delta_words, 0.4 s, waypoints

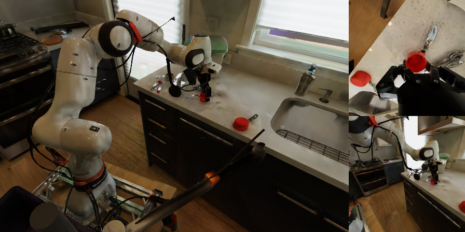R 182 628 907, 17 98 -5, -16 7 98, 59. Camera 651, 0 65 76, 100 0 0

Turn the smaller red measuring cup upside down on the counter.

R left 2 down 4 away 5 tipaway 1 tipleft 1 close 40
